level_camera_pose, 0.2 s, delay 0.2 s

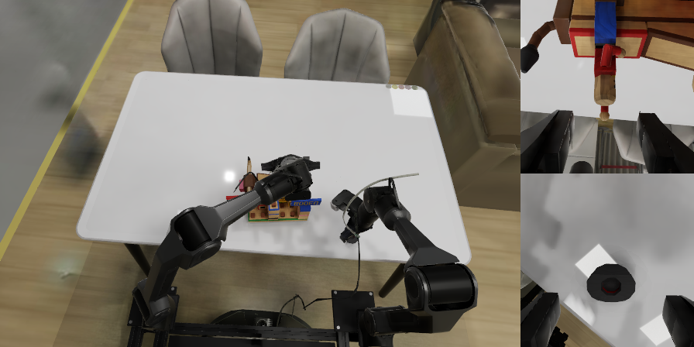R 282 889 333, -2 100 1, 75 1 66, 74. L 84 776 492, 1 77 64, -100 3 -1, 44. Camera 960, 0 86 51, 100 0 0
R570722333498600501575501566074 L521694373501577564400503499044

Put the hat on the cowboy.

R571723332500600499575500566075 L521694373501577564400503499046
